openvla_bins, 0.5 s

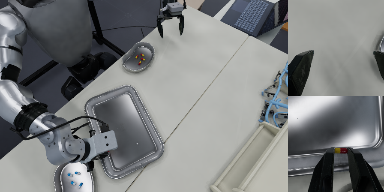R -120 174 500, 40 30 87, 31 85 -43, 17. L 120 -268 675, 16 94 30, -97 20 -13, 81. Camera 563, 1 -45 -89

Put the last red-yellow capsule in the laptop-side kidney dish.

128 128 127 128 128 128 42 128 128 128 128 128 128 255
